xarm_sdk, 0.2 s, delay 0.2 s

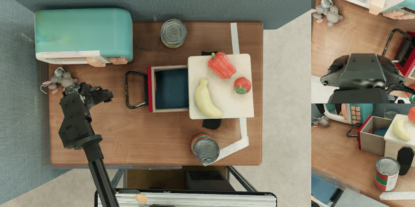R 329 168 124, -1 -2 -100, 36 -93 1, 55. Camera 349 14 769, -3 2 -100, 4 -100 -2
arm.set_servo_cartesian([328.6, 167.6, 123.9, 179.3, 1.1, 21.3])
arm.set_gripper_position(841)

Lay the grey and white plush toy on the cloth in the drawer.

arm.set_servo_cartesian([349.4, 213.2, 97.0, 179.7, 0.8, 38.5])
arm.set_gripper_position(848)
